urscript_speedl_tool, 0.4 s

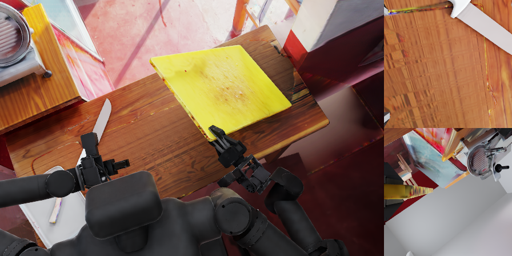R 64 1069 361, -67 -10 74, 48 -81 33, 16. L -284 1238 282, 12 95 30, 95 -20 24, 107. Camera 1370, 0 94 33, 100 0 0

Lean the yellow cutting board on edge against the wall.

speedl(in_tool([-0.002, 0.218, 0.087, -0.22, -0.16, 0.48]), a=5) # right
rq_move(255) # right
speedl(in_tool([0.000, 0.000, 0.000, 0.00, 0.00, 0.00]), a=5) # left
rq_move(0) # left
